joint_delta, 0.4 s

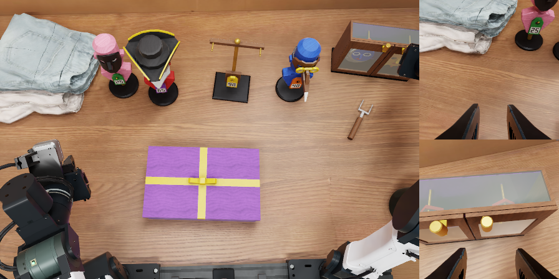R joints -26 105 83 -21 -8 -7, 471 -451 196, 71 -20 -68, -27 -96 0, 37. L joints 25 34 33 -34 12 8, 234 321 205, 81 15 -57, 19 -98 1, 22. Camera 34 33 899, 33 -1 -94, -2 -100 0

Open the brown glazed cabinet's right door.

R506516509516508515501
